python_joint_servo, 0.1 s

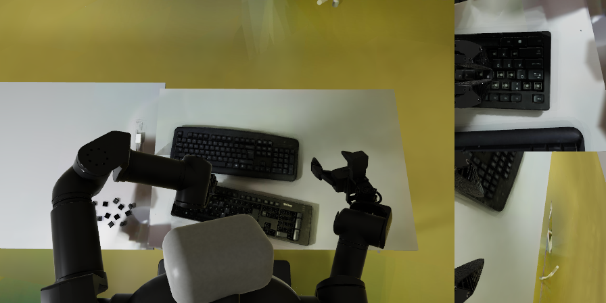R joints 7 -8 -19 -115 11 46 43, 479 -343 121, 77 21 -59, 25 -97 -2, 92. L joints -87 18 -121 -103 -124 -59 15, 340 62 40, 0 0 -100, 98 -21 0, 14. Camera 69 -24 1301, 33 1 -94, 1 -100 -1
right.servo_j([0.130, -0.134, -0.340, -2.014, 0.187, 0.805, 0.745])
right.gripper.move(0.092)
left.servo_j([-1.515, 0.315, -2.108, -1.793, -2.164, -1.024, 0.258])
left.gripper.move(0.014)

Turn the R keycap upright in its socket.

left.servo_j([-1.499, 0.319, -2.095, -1.790, -2.192, -1.034, 0.272])
left.gripper.move(0.000)
